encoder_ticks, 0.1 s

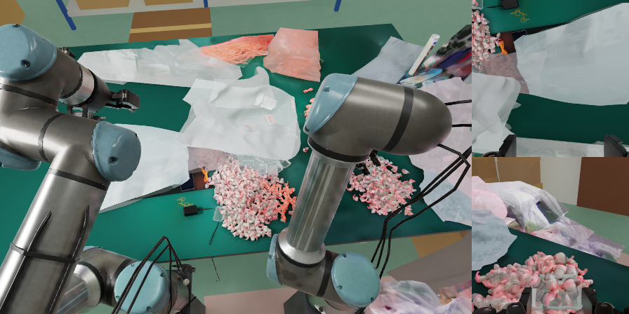R joints 69 -64 105 -87 -135 -36, 372 -451 96, -72 -48 -50, -56 83 1, 53. L joints 72 -127 112 -103 -81 -14, 373 309 436, 49 0 -87, 2 100 1, 87. Camera -114 24 934, 55 -1 -83, -4 -100 -2
2834,1320,3246,1063,512,1642,53,2863,603,3320,875,1123,1884,87

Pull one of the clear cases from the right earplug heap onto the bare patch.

2804,1374,3177,1197,535,1759,13,2863,603,3320,875,1123,1884,87
